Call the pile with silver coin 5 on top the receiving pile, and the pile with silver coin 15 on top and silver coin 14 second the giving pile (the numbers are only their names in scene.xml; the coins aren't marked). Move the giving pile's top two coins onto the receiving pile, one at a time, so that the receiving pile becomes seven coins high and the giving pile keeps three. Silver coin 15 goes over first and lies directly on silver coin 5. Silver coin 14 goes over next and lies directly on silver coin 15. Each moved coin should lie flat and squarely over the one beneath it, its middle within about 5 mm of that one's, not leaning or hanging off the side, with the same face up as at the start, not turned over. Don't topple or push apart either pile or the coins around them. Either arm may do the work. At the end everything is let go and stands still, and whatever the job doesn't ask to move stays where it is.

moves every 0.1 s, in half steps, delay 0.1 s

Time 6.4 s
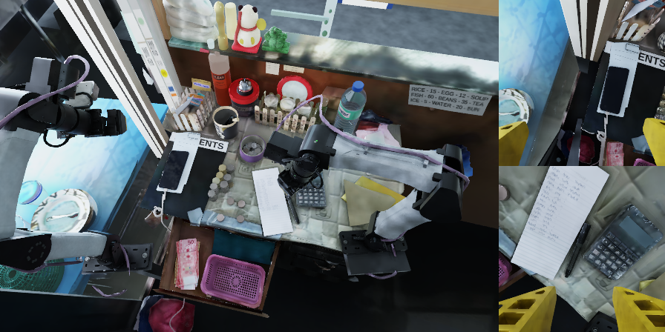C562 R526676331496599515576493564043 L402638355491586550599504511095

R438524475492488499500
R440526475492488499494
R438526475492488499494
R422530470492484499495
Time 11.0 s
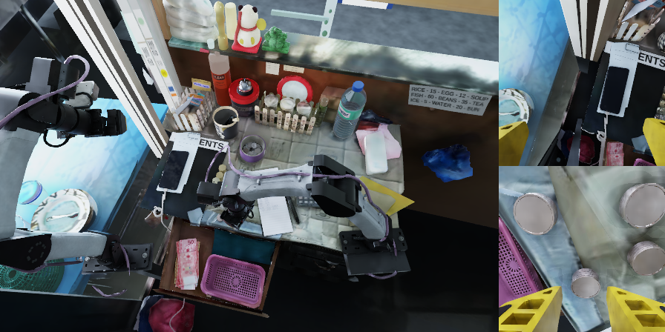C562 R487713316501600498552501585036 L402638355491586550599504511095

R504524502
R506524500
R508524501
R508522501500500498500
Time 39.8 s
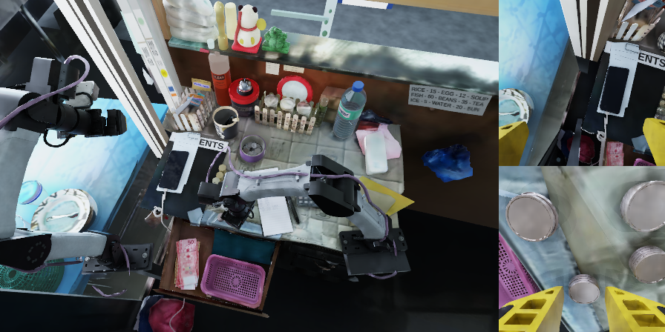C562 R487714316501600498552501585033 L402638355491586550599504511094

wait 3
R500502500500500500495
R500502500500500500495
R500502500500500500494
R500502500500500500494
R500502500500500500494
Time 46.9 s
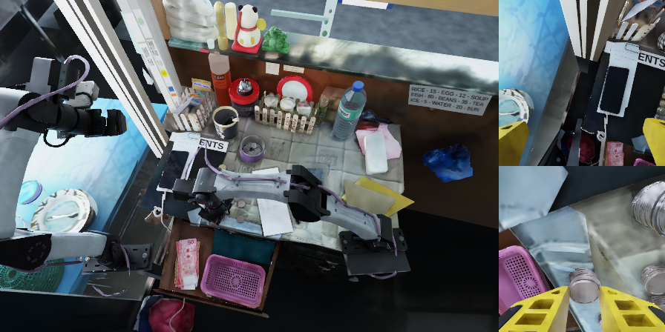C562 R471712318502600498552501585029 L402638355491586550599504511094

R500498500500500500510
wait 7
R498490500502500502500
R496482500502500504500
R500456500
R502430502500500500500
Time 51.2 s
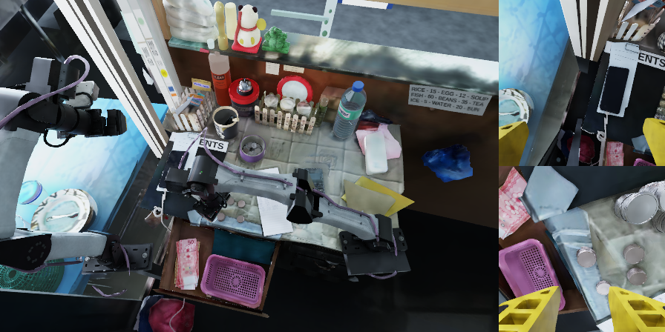C562 R469697318499600498552502585039 L402638355491586550599504511094

R512498497
R512498497
R512498497
R512498497
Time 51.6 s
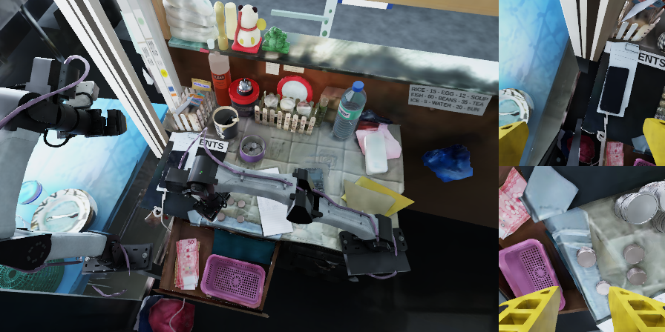C562 R469697318499600498552502585039 L402638355491586550599504511094

R512498497
R512498497
R512498499
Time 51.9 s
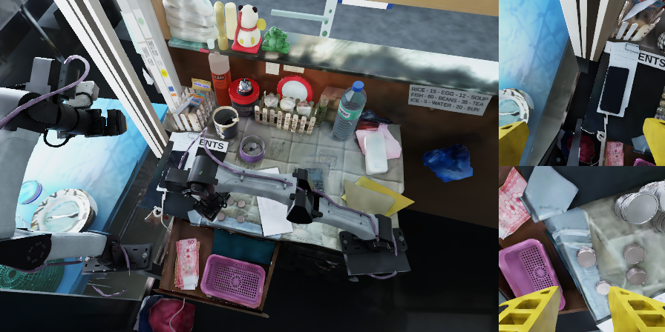C562 R469697318499600498552502585039 L402638355491586550599504511094

done
